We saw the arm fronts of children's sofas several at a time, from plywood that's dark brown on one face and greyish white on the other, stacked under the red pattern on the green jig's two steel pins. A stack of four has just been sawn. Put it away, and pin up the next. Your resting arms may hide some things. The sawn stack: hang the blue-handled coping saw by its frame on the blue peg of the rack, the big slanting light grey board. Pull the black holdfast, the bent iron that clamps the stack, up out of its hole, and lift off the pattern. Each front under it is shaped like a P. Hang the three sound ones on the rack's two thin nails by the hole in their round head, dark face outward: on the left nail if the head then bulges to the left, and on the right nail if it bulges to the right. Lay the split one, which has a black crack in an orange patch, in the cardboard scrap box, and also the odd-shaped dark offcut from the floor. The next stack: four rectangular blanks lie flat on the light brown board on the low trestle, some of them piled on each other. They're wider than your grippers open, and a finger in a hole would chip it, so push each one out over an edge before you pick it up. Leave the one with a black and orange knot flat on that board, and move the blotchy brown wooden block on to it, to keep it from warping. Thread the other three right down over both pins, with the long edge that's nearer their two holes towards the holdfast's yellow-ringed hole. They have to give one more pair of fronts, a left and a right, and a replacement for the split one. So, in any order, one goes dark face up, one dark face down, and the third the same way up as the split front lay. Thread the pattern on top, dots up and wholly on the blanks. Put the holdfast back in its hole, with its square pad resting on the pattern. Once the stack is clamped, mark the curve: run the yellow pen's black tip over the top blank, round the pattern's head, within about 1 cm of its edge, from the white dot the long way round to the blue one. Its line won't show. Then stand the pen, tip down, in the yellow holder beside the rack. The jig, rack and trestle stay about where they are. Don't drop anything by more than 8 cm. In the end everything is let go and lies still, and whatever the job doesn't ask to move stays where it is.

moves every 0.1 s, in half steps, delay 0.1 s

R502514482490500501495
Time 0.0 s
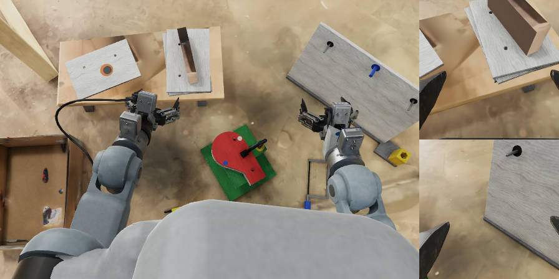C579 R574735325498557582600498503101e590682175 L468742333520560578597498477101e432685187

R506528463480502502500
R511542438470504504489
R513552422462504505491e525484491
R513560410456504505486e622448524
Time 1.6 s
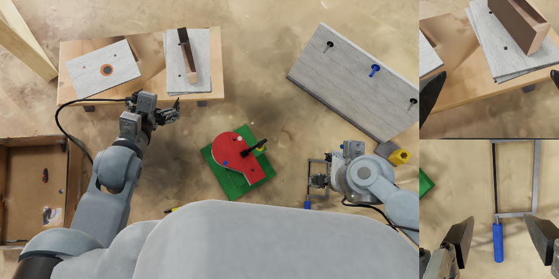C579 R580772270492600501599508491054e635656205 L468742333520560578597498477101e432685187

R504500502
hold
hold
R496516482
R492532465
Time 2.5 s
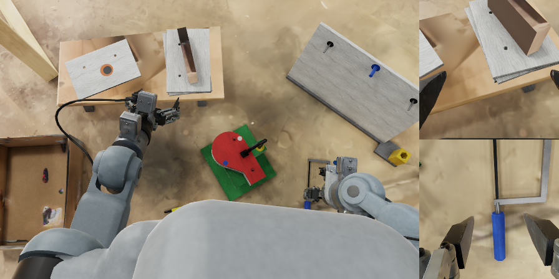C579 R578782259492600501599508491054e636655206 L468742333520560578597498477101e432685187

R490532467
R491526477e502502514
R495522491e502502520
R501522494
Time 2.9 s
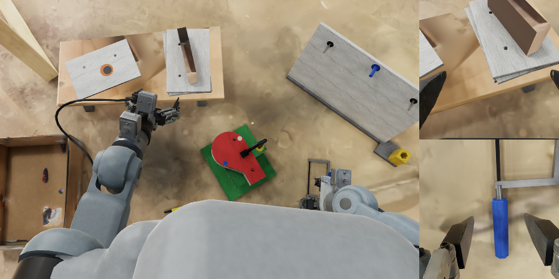C579 R577788254492600501599508491054e635657206 L468742333520560578597498477101e432685187

R502524498
R496524498
R498514500
R498506500e503498512
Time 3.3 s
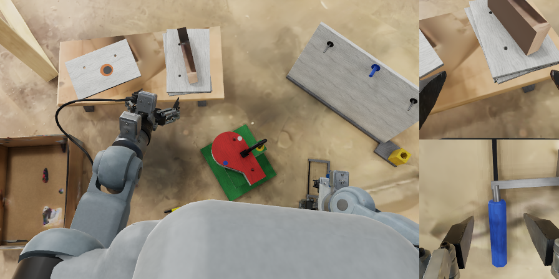C579 R577792254492600500599508491054e634658207 L468742333520560578597498477101e432685187

Re503496512
hold
hold
hold
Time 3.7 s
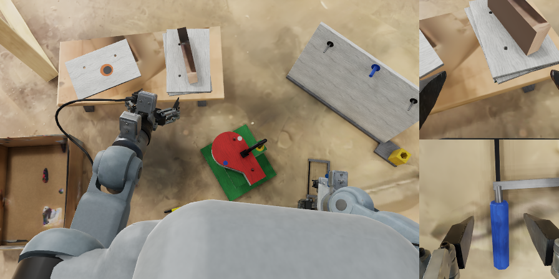C579 R576792254492600501599508491054e634658209 L468742333520560578597498477101e432685187

R502502500
R502504500
R502506500
R500506500
R498504500e504498514
R498504500e504498514
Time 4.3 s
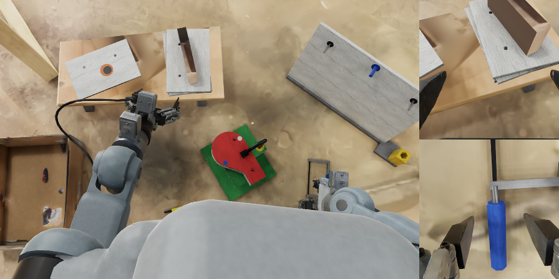C579 R577792254492600500599508491054e635658209 L468742333520560578597498477101e432685187

R498504500500500502460
R498504500500500502460
R500500500500500500460
R500500500500500500476
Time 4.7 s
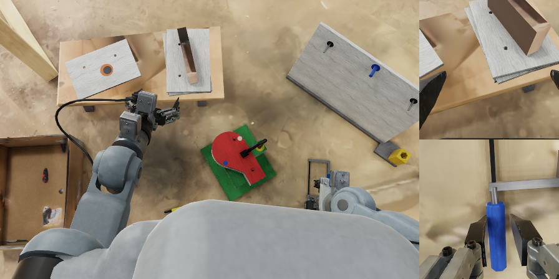C579 R578793254492600501599508491018e635657210 L468742333520560578597498477101e432685187

R500500500500500500483
R498500500500500500483
R498500500500500500483
hold
R498476500
R500452500
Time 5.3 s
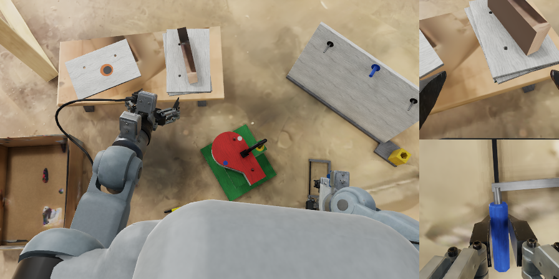C579 R578790254492600500599508491018e636655210 L468742333520560578597498477101e432685187

R502442520508502497490
R502444534515506494490
R502452566529512490490
R509460592541516485490
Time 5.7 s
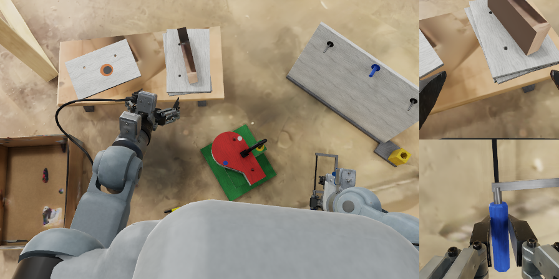C579 R580781262498599512599504487018e638653209 L468742333520560578597498477101e432685187

R511460609548520480490
R508458614550522480490
R508458616552522482490
R514460617552524480490
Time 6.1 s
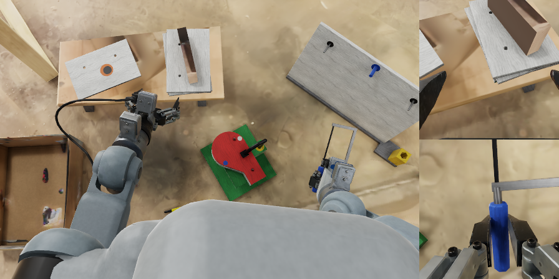C579 R583772286517586547596496472018e633660208 L468742333520560578597498477101e432685187

R518462613552524478490
R516462615552524478490
R520466614550524478490
R522466616552524478490
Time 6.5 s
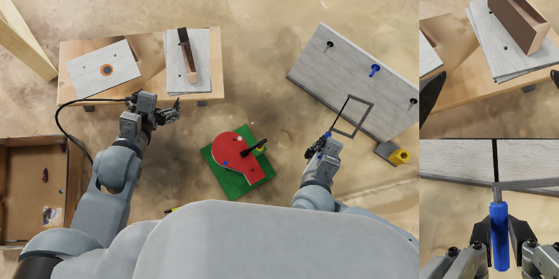C579 R586763311540558571589496454018e619675210 L468742333520560578597498477101e432685187

R523468606548522480490e404576526
R523474594540520481490e402566526
R524484566529518486490
R519490544519512490490
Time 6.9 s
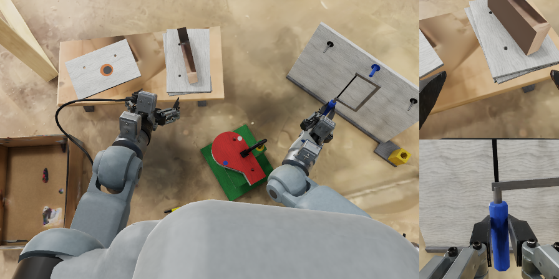C579 R589757331555529578581502442018e604688215 L468742333520560578597498477101e432685187

R513494523509506495490
R505500507e483508496
Re489506489
hold
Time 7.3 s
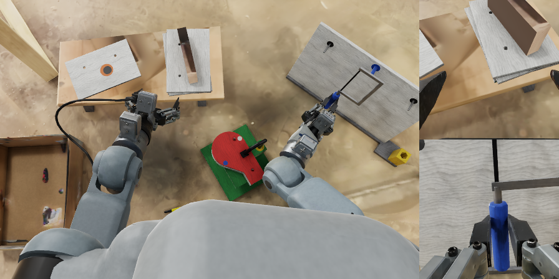C579 R591756333558524578580502440018e599690218 L468742333520560578597498477101e432685187

hold
R498498502
R498498502
R498498502
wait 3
R510504517
R522512532498500500490
R535514540496502500490
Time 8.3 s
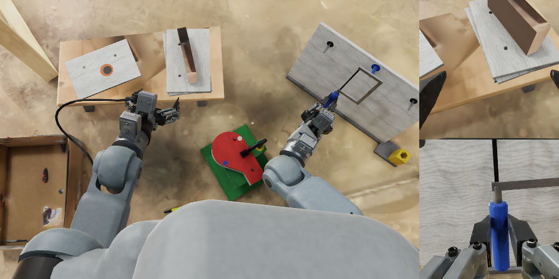C579 R592757337558525578580502440018e598691218 L468742333520560578597498477101e432685187

R537514542e486506516
R528512535498502500490e481508510
R524516519
R515522510
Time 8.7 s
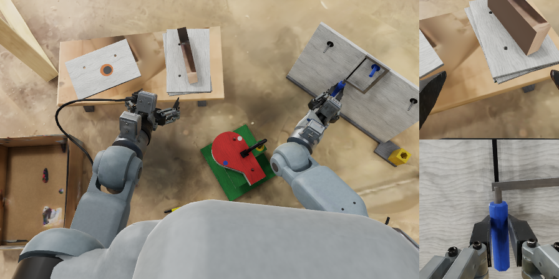C579 R598761344558527577580502439018e595692222 L468742333520560578597498477101e432685187

R509522505
R504524498
R502524496
R502516496
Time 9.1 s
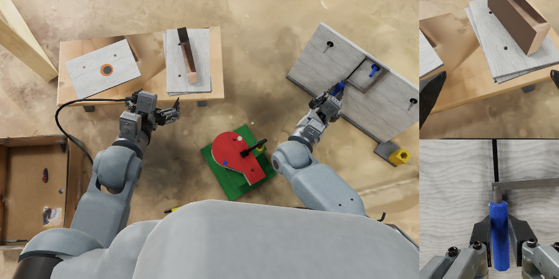C579 R599764344558527577579501439018e594692223 L468742333520560578597498477101e432685187

R502508498e489504495
R502502500500502500526e491504495
R502502498498502500526
R503502496498502500522
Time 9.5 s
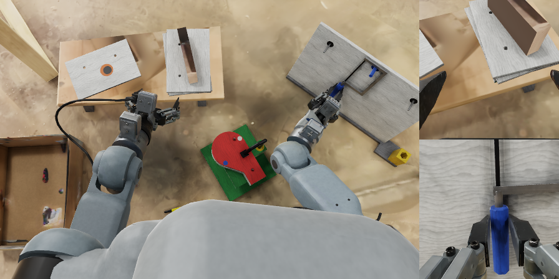C579 R598765345558527577579501439037e592693223 L468742333520560578597498477101e432685187

R503502496500502500506
R504502498
R502502498
hold
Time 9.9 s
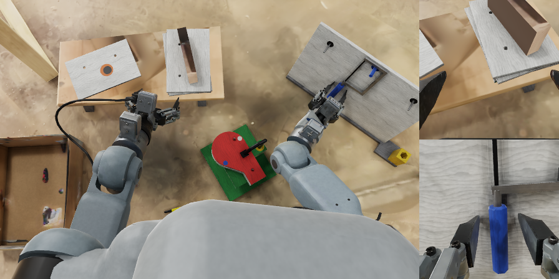C579 R599765344559527576579501438042e592693223 L468742333520560578597498477101e433686188

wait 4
R491496489 L513496523496492500494
R483492476 L524492546494486501494
R474492467 L552478578492476499481e571556588
R473490463 L562478595486464502484e516556651
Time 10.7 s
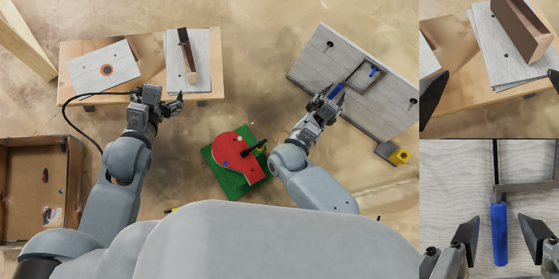C579 R595763339559527576578501438042e592693219 L473741343507565576600498493087e439692200

R478492468 L584466575484460500483
R483494476e496502470 L580470543479456507491e521532671
R495496489e495502478 L574474515480464504493e553524625
R498500496 L564476500484472504500e569516584
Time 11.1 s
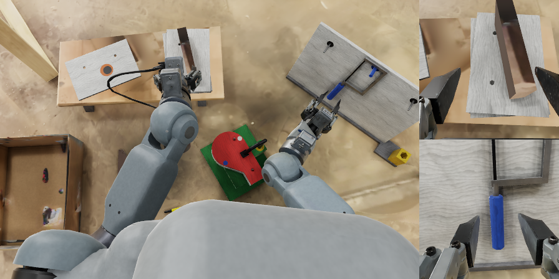C579 R592763335559527576579501438042e592693216 L482737350488573567598500518074e444697219

R500500502 L538484501494488501500
L508498503
hold
hold
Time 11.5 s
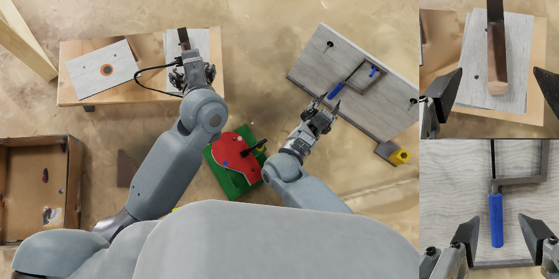C579 R592762335559527576579501438042e591693215 L487735350484575565597501522073e450699227

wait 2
L496510521
L493518539
L484526554e463494561
L481530561e454490572
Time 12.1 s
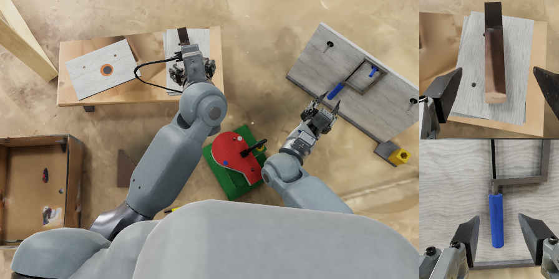C579 R592762336559527576579501438042e591693215 L487738356486575565597499523073e449698233

L480524555
L493524541
L495524523e466488538
L493522513e456486536
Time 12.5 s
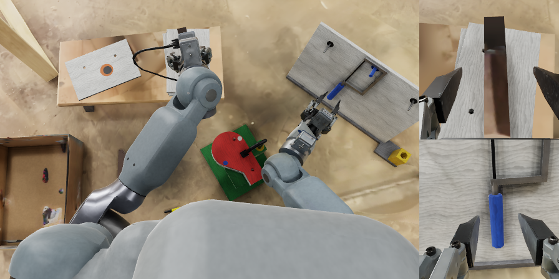C579 R592762336559527576579501438042e591693215 L485743365485575565597499523073e444697242

L493520507
L500522502
L500524500e470488522
L498524500e463486527
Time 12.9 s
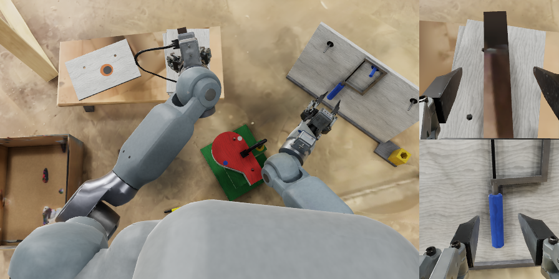C579 R592762336559527576579501438042e591693215 L484748366485575565597500523073e438695247

L494520503
L500522498
L498514498
L498508498e487494510
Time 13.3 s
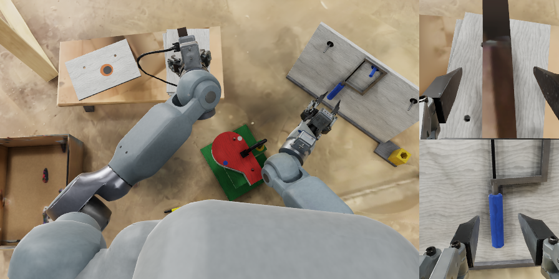C579 R592762336559527576579501438042e591693215 L484751366485575565597500523073e435694249

Le487494510
hold
hold
hold
